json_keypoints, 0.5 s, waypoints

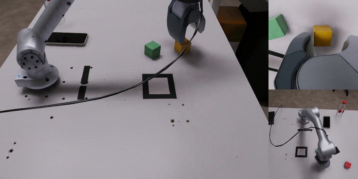R 451 144 69, 0 0 -100, 90 44 0, 64. Camera 271 -511 484, 2 70 -72, 100 -3 0
{"arm": {"points": [451.8, 144.8, 188.6, 413.5, 126.0, 68.8, 489.2, 163.0, 68.4]}}

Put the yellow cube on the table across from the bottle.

{"arm": {"points": [452.1, 145.4, 144.6, 413.8, 126.7, 24.8, 489.0, 163.4, 24.3]}}
